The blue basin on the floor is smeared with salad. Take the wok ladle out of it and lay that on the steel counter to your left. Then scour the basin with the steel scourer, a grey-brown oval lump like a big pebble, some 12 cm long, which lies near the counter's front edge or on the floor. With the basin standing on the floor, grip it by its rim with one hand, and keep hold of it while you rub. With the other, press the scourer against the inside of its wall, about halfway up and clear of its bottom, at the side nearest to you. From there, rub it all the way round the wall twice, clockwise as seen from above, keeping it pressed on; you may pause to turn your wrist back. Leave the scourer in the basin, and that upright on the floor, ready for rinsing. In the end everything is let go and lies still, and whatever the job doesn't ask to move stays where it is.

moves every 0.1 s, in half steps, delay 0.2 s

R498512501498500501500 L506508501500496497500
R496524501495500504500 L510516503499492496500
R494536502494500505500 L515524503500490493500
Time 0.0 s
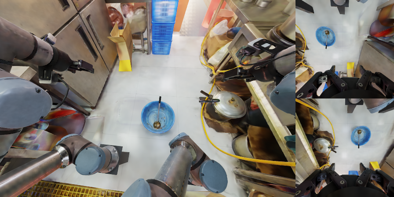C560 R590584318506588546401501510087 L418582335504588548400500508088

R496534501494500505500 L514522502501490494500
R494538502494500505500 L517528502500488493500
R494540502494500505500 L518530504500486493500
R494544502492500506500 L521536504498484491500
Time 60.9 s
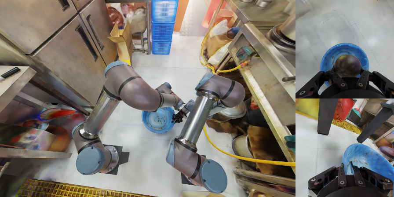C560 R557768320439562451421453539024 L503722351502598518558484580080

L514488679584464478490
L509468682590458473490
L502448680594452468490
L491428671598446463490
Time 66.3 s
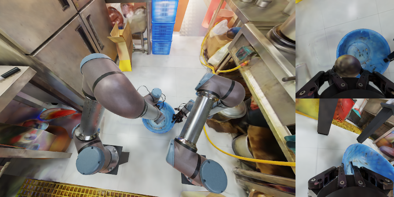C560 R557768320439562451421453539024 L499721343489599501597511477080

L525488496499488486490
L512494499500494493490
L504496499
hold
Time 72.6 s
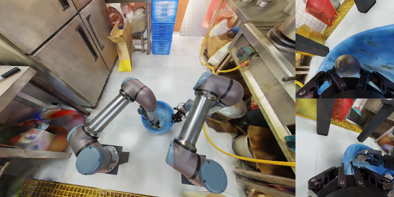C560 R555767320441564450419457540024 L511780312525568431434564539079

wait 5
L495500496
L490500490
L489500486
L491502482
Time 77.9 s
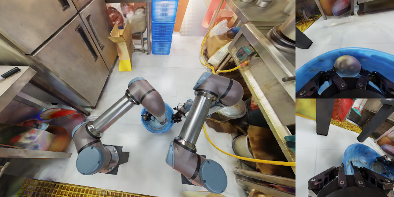C560 R555767320441564450419456540024 L480780342443581487502517598079

R506500501 L501496550516530501490
R506500501 L500496546513528500490
R506500501 L500496546513528500490
R506500501 L500496546513528500490
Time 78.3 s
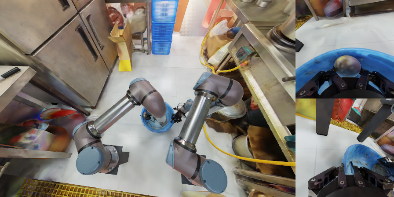C560 R555767320441564450419456540024 L481780348443582498513511598079

R506500501 L500496546513528500490
R507500500 L501496544513528500490
R507500500 L502496542512526499490
R507500500 L504496538510526500490
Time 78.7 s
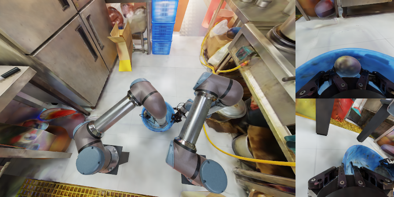C560 R555767320441564451419456540024 L482780353444582509524506597079

R507500500 L503496533507524500490
R507500500 L505496529507522500490
R507500500 L505496526506520501490
R507500500 L506498524506518501490
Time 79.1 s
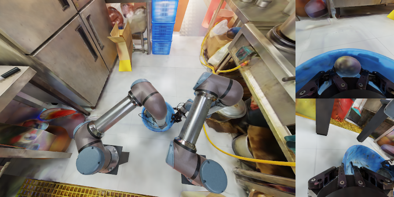C560 R555767320441564451419456540024 L483779358446582518534502594079

R507500500 L504498522506514501490
R507500500 L506498521503514500490
R506500501 L506498518503512500490
R506500501 L505498516501512502490
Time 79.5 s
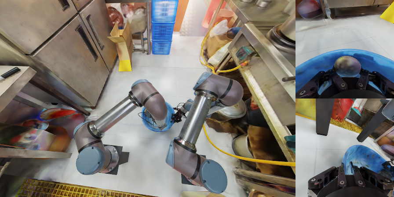C560 R555767320441564451419456540024 L483779360448582523541500591079

R506500501 L505498516500512500490
R506500501 L505498514500512500490
R506500501 L505498514500510500490
R506500501 L504498512500510500490
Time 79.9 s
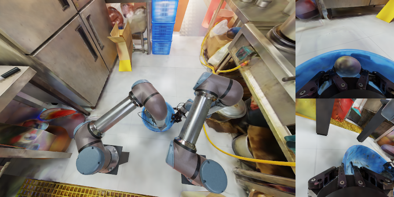C560 R555767320441564450419456540024 L484779362449582526545500589079

R506500501 L504498512501508502490
R506500501 L503498510501508502490
R506500501 L503498510501506502490
R506500501 L503498510503506500490
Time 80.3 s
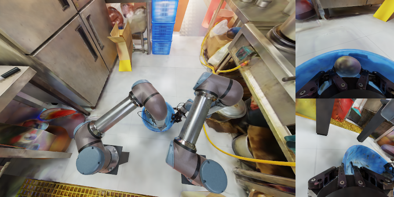C560 R555767320441564450419456540024 L485779363450582527548501588079

R506500501 L504498512502506499490
R506500501 L504498512502508499490
R506500501 L503498510500508500490
R506500501 L503500510500508500490
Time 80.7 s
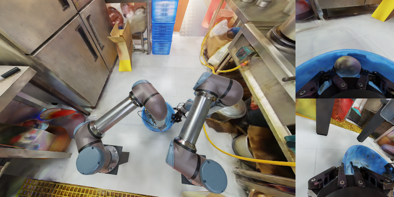C560 R555767320441564450419456540024 L485779364451582529551500586079

R506500501 L503500510501506502490
R506500501 L502500509501506502490
R506500501 L500498507
R504500499 L502498506
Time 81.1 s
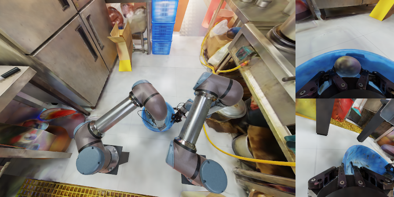C560 R555767320441564450419456540024 L486779365451582530553500585079

R504500499 L501498504
R504500499 L501498504
R504500499
R504500499
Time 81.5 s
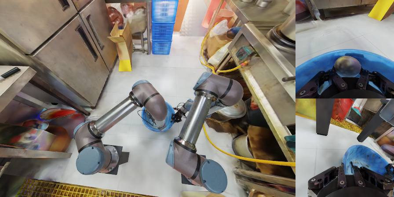C560 R555767320441564450419456540024 L486779365452582531554500584079

R504500499
R504500499
R504500499 L500500500
R504500499
R504500499 L502500499
R504500499 L503500498
R504500499 L505498496
R504500499 L503498498
R504500499 L503498498
R504500499
R504500499
R504500499
R504500499
R503500500
R503500500
hold
L509500511499508498490
R503500500500498500490 L514504522499518498490
L522506531499526498490
L521508534499528498490
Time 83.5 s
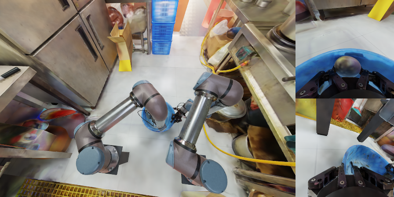C560 R555767320441564450419456540024 L487779365452582532556500583079

R503500500500496500490 L523512533500532500490
L526512533500532500490
L528512534500534500490
L529512531500532500490
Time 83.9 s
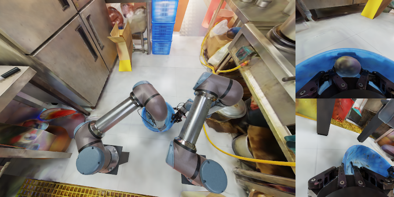C560 R555767320442564450419456539024 L490779369457582537566500576079

R503500500500496500490 L530512530500534500490
L532512528500534500490
L535512529500536500490
L534512527500534500490
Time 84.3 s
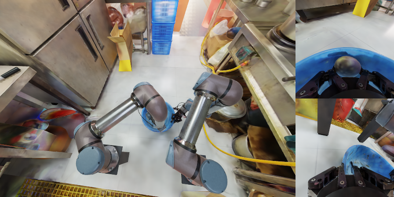C560 R555767320442564449418456538024 L494780373463582543575500566079

L535512526500534500490
R500500497500498500490 L536512523501534502490
L538512524501534502490
L536510520501532502490
